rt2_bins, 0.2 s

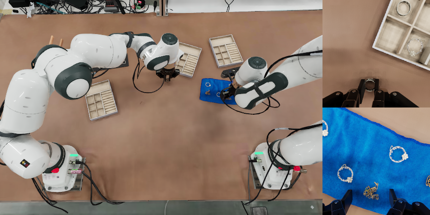R 327 -370 17, 0 0 -100, 25 -97 0, 68. L 454 -18 19, 0 0 -100, 2 -100 0, 21. Camera -113 14 1035, 35 1 -93, -1 -100 -1

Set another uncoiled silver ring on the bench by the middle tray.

0 128 128 128 128 127 128 176 128 128 128 128 128 128 80
